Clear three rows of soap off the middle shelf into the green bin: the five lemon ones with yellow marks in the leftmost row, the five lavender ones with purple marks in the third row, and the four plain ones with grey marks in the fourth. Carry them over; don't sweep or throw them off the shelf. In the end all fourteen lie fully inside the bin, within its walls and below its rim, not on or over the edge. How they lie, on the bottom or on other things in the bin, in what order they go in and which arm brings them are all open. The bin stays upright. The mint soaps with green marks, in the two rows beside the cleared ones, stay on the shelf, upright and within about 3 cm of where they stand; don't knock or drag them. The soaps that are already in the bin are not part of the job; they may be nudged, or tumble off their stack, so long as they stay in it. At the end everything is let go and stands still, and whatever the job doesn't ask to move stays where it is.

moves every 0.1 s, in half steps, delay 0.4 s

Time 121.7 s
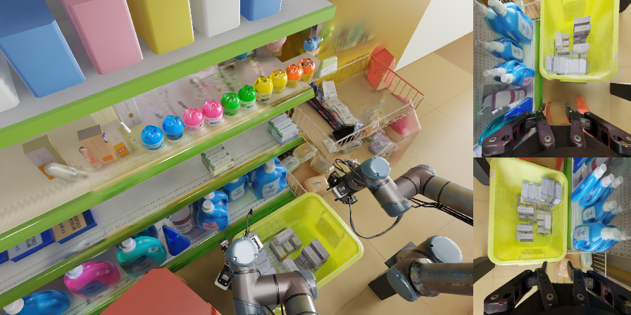C554 R600771400486596523449473582046 L494771333486597521551525418046

hold
hold
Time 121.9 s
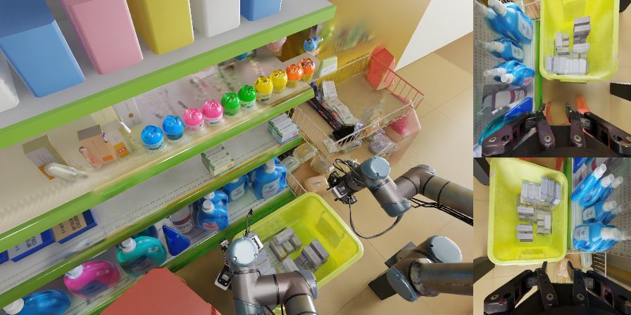C554 R600771400486596523449473582046 L494771333486597521551525418046

done
